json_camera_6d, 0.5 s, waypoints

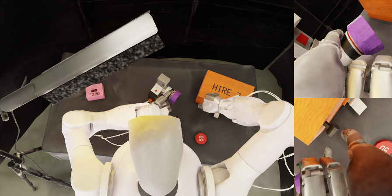R 323 41 1209, 21 -2 98, 91 38 -19, 40, tips -41 -78 198, -38 -125 197, -18 -80 97, 2 -80 89, 20 -86 80. L 128 -19 1234, 81 -55 21, -2 33 94, 53, tips -45 73 198, -44 139 199, -16 78 99, 5 79 94, 23 83 83. Camera 1272, -1 -34 -94
{"right": {"position": [0.323, 0.041, 1.209], "rotation": [0.368, -0.925, -0.096, 0.906, 0.380, -0.187], "gripper": 0.040, "thumb": [-0.041, -0.078, 0.198], "index": [-0.038, -0.125, 0.197], "middle": [-0.018, -0.080, 0.097], "ring": [0.002, -0.080, 0.089], "little": [0.020, -0.086, 0.080]}, "left": {"position": [0.128, -0.019, 1.234], "rotation": [0.585, 0.769, -0.260, -0.021, 0.335, 0.942], "gripper": 0.053, "thumb": [-0.045, 0.073, 0.198], "index": [-0.044, 0.139, 0.199], "middle": [-0.016, 0.078, 0.099], "ring": [0.005, 0.079, 0.094], "little": [0.023, 0.083, 0.083]}}

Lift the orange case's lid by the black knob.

{"right": {"position": [0.331, 0.038, 1.240], "rotation": [0.377, -0.921, -0.095, 0.903, 0.388, -0.186], "gripper": 0.042, "thumb": [-0.041, -0.079, 0.198], "index": [-0.038, -0.125, 0.197], "middle": [-0.018, -0.080, 0.097], "ring": [0.002, -0.080, 0.089], "little": [0.020, -0.086, 0.080]}, "left": {"position": [0.135, -0.027, 1.239], "rotation": [0.585, 0.768, -0.260, -0.022, 0.335, 0.942], "gripper": 0.041, "thumb": [-0.046, 0.072, 0.199], "index": [-0.044, 0.139, 0.199], "middle": [-0.016, 0.078, 0.099], "ring": [0.005, 0.079, 0.094], "little": [0.023, 0.083, 0.083]}}
